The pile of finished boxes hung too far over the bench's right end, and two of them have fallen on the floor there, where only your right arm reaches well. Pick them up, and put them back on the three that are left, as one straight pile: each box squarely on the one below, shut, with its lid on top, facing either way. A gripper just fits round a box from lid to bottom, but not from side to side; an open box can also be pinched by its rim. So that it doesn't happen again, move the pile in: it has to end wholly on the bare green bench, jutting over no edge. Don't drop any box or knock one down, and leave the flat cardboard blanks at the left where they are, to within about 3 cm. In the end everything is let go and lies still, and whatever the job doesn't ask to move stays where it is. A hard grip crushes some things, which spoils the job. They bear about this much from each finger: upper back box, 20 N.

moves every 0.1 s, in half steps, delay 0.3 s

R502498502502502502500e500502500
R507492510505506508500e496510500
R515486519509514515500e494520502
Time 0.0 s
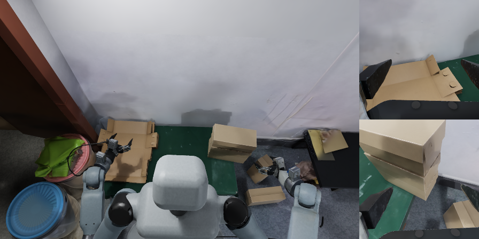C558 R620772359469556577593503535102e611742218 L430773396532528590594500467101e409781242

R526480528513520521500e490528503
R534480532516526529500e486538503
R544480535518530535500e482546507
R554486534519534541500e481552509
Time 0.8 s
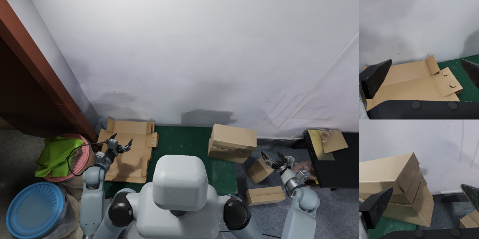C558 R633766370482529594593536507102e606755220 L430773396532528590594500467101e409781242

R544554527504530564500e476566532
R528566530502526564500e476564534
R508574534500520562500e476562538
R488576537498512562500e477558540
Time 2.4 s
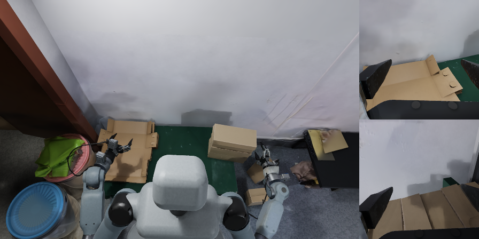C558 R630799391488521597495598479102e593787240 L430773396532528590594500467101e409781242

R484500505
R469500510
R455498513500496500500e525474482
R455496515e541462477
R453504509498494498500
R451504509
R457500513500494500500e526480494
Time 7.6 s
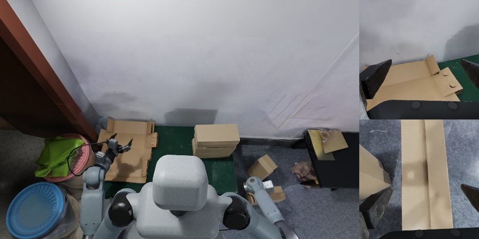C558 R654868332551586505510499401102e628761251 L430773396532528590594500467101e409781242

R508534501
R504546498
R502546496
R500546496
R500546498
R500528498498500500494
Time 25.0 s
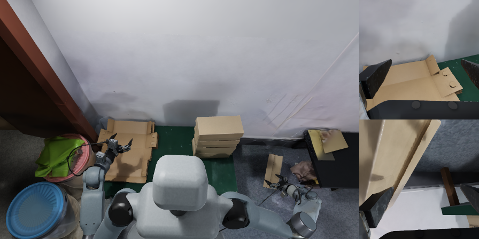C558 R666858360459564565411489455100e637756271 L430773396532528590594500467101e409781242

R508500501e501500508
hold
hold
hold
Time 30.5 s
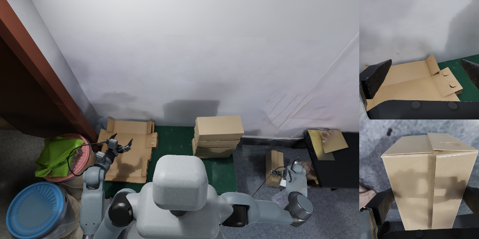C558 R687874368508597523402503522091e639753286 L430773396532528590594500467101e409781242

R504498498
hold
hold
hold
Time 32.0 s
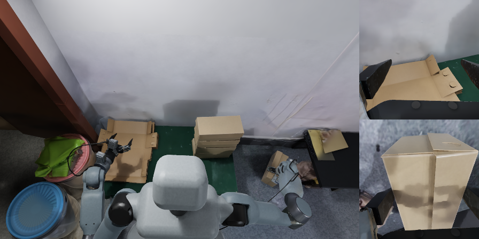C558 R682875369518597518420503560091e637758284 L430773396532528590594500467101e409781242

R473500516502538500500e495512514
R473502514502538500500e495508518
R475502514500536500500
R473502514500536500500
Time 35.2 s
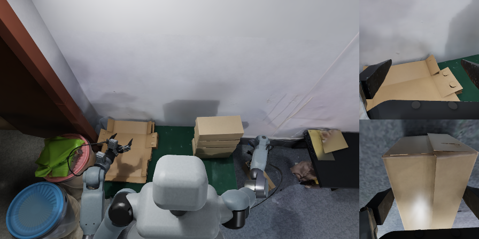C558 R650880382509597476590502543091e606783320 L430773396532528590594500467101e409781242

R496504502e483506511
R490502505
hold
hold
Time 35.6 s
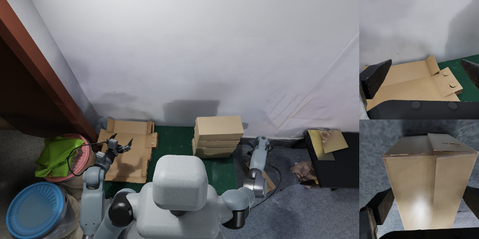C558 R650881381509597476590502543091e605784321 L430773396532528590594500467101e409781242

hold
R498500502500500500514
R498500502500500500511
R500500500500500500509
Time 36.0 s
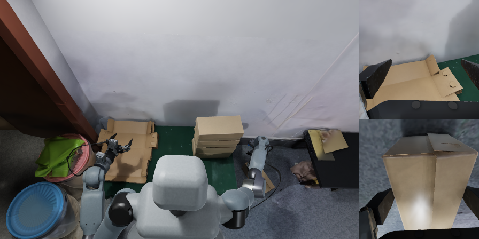C558 R650881382509597476590502543091e604784321 L430773396532528590594500467101e409781242

hold
hold
hold
hold
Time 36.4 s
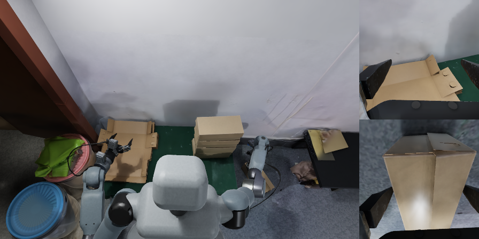C558 R649881382509597476590502543100e605785319 L430773396532528590594500467101e409781242

R503474492511500507500
R509446483523500512500
R526444474531502512500
R524458470535500512500
R516480469537500516500
R522486466537502516500
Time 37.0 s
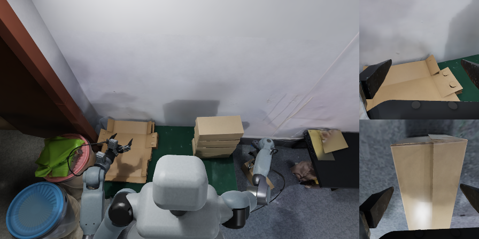C558 R651872379499600493590504543100e610787304 L430773396532528590594500467101e409781242

R524490466535502516500
R520494467535502516500e498504418
R518496465535504516500e501498422
R523496458533504516500
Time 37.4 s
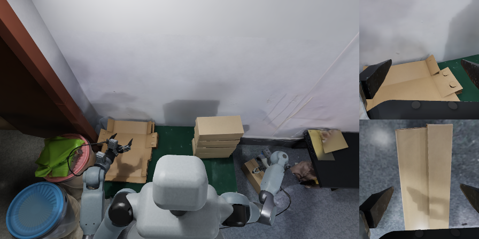C558 R653870374488598517589503545100e611789287 L430773396532528590594500467101e409781242

R522494464531502516500
R516498469525504512500
R512500477521504511500e508488465
R507500487513502507500e516482471
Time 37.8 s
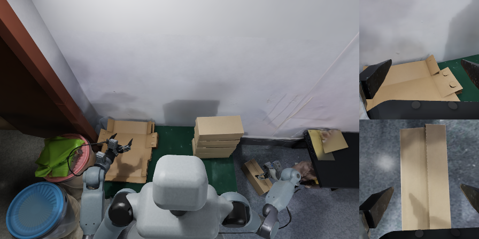C558 R656868368477588541589503545100e610790275 L430773396532528590594500467101e409781242

R511504479506500504500
R503500488510500505500
R507502487510502505500
R503502490510502505500e511488485
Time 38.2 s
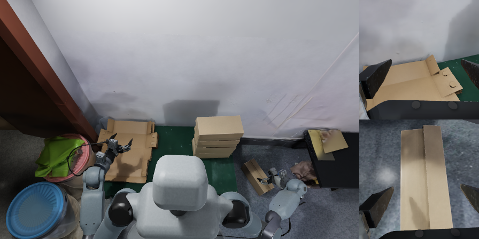C558 R658868365473582551590502544100e610789270 L430773396532528590594500467101e409781242

R503500490511502507500e515484483
R507504482506500506500
R505502488504500504500
R504500496
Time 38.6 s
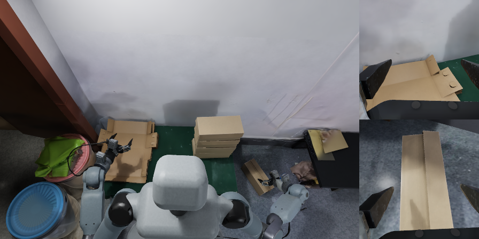C558 R659867364470576558590502544100e611788268 L430773396532528590594500467101e409781242

hold
hold
R502496502
R502496502
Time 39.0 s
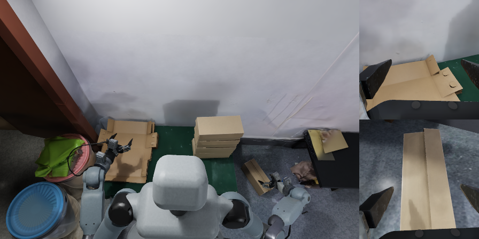C558 R659868362469574559590503544100e612787267 L430773396532528590594500467101e409781242

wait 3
R498518496498500498500
R498536494496498496500
R496548494
R496548496
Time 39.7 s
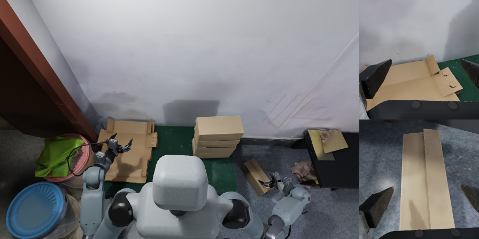C558 R660868362469574559590503544100e612787268 L430773396532528590594500467101e409781242

R496548496e507498514
R496548496e507496516
R498530494496500500494
R498512498498502500494
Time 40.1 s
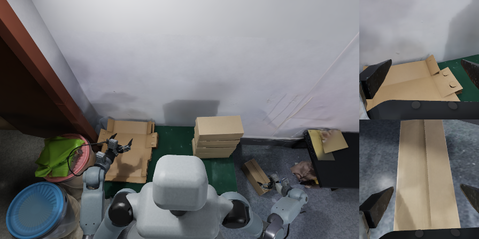C558 R659878362469575558590502544100e613787270 L430773396532528590594500467101e409781242

R500502502500500498488
R498502500500500500488
R498504498498500500488
R498504498498500500488
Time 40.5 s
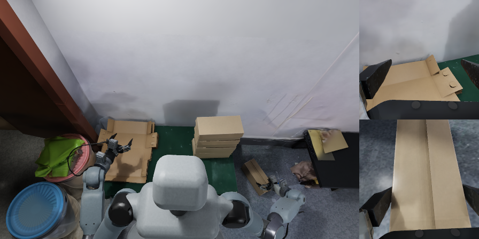C558 R659881362470576558590502544093e613787272 L430773396532528590594500467101e409781242

R498504498498500500494
R498504498500500500494
R498488498500500500494
R498470498500500500504
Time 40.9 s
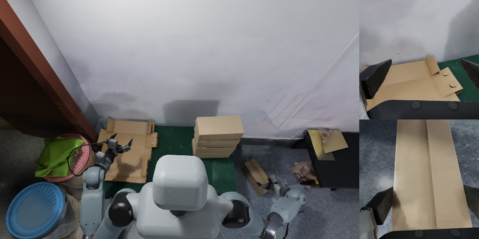C558 R659881362470576558590502544090e613787271 L430773396532528590594500467101e409781242

R500444500
R504426506
R504448506
R506476506e511488489
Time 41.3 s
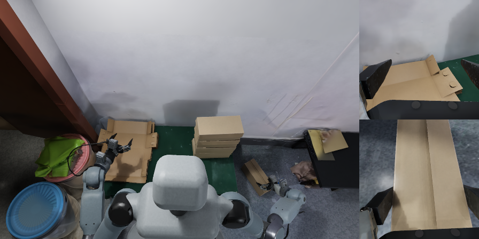C558 R658876361469576557590504544090e613786268 L430773396532528590594500467101e409781242

R502494504e510490495
hold
R502496502
R502496502
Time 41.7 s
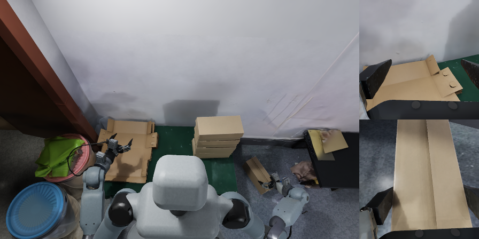C558 R659870361470576558590502544090e614785265 L430773396532528590594500467101e409781242

R502496502
R502496502
hold
hold
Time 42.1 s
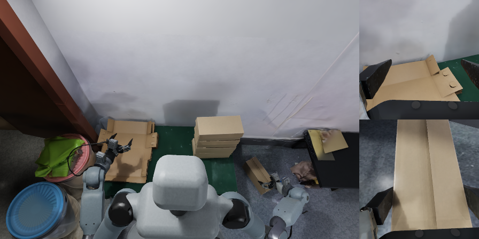C558 R659870361470576558590503544090e614785264 L430773396532528590594500467101e409781242

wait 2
R498450506512496495500
R495402512525494490500
R493380513531494488500
R486382507531494488500
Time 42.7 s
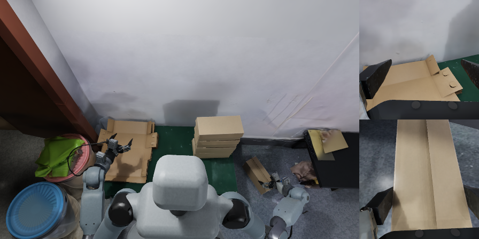C558 R659867362470574560590500545090e613784262 L430773396532528590594500467101e409781242

R486382507529494488500e482484437
R486380507529496488500e484482443
R484384505527496486500
R482384505529496486500
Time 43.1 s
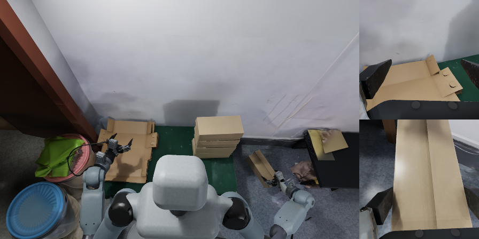C558 R657842365473561574587483546090e609783251 L430773396532528590594500467101e409781242

R480380507529498486500
R482380507529498486500
R478380505529498486500e476496470
R478382505529498486500e476496472
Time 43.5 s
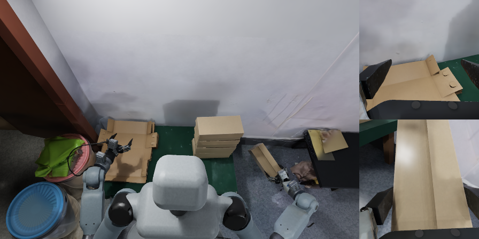C558 R654818366477547585584466542090e604782242 L430773396532528590594500467101e409781242

R472386504527498486500
R472384504527498486500
R468382504527498484500
R468382504529500484500
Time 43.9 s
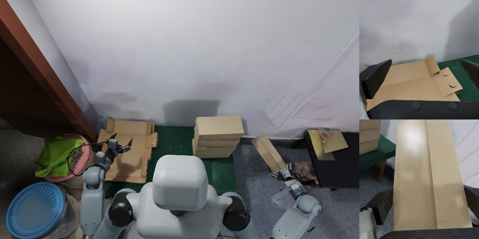C558 R650793368479531593579450535090e599783238 L430773396532528590594500467101e409781242

R462384505529498486500
R460384507529498486500
R454384507529498484500
R448386507527498484500
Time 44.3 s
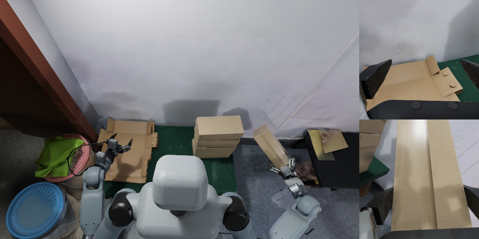C558 R643770369480514597573436524090e594785237 L430773396532528590594500467101e409781242

R442392508527496482500e490510507
R437394510527496482500e493510509
R427404511525494480500
R421408511524492476500
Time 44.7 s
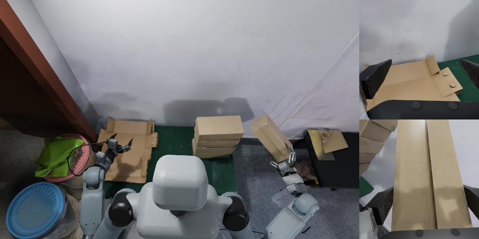C558 R634746370479497598564424511090e591788240 L430773396532528590594500467101e409781242

R413416518524490474500
R405424522522486472500
R437456514511490483500
R478486505504496496500
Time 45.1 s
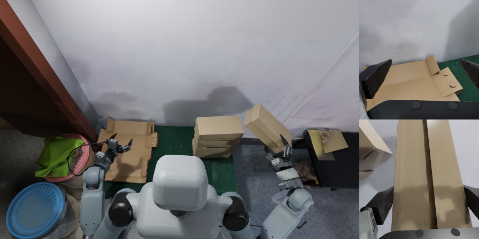C558 R616726373471483594549413499090e591790243 L430773396532528590594500467101e409781242

hold
hold
R504502502
R504502502
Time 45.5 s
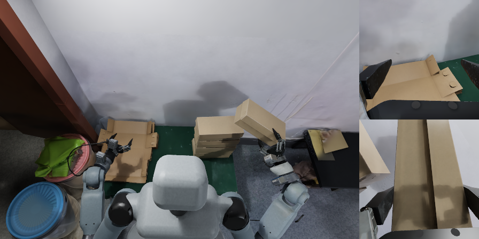C558 R610722375467481593545411498090e593791246 L430773396532528590594500467101e409781242

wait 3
R502502500500502498500e502496494
R510502497498504496500e507486482
R516502495495508490500e516472465
R522500495495510484500e527454450
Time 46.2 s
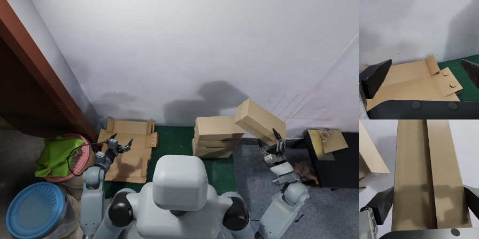C558 R611722375468481593545411497090e594789244 L430773396532528590594500467101e409781242

R522500495495510480500e534438440
R522498497495510478500e540422433
R512496499494508474500e543406431
R498494504494504470500e548392437
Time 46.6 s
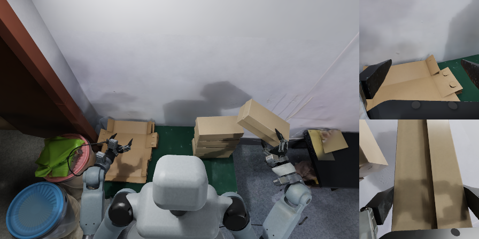C558 R616722374473485595537407496090e598782237 L430773396532528590594500467101e409781242

R483494511494498470500e552380444
R467494516494492470500e555370458
R449498521496486472500e554366472
R432504525496482474500e553366488
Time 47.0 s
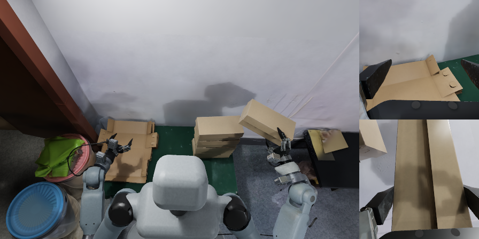C558 R616719375473493596516401498090e608759225 L430773396532528590594500467101e409781242

R415514524495476478500e550370505
R403518521497472482500e550376521
R399524517497470488500e546388533
R399530511496468494500e543402543
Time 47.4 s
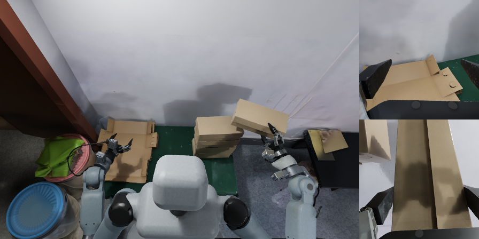C558 R604718379462499592501400499090e617737223 L430773396532528590594500467101e409781242

R402530505494468498500e539416547
R412528498494472502500e533432548
R423526495496476504500e527448544
R435522492496480504500e521460539
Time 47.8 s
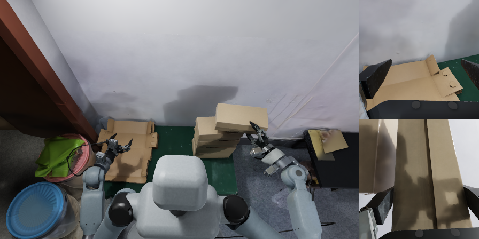C558 R584722382443502582496400499090e626717230 L430773396532528590594500467101e409781242

R451516493496484504500e516472531
R470510494498490504500e509484519
R488504497e505494508
R496502498
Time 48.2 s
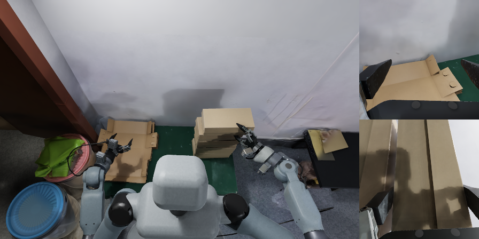C558 R572725381432501573499400501090e630708237 L430773396532528590594500467101e409781242

hold
hold
hold
R498504500
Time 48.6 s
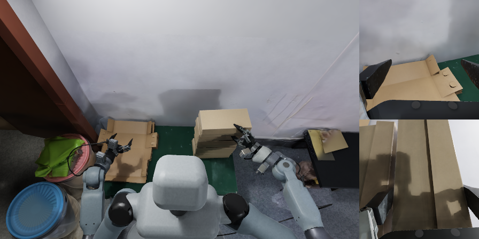C558 R570726381430501572500400501090e631708238 L430773396532528590594500467101e409781242

R498508498
R498512498e499530492
R500512498e499540490
R498506498502502502500
R498504498
R498506498e497532492
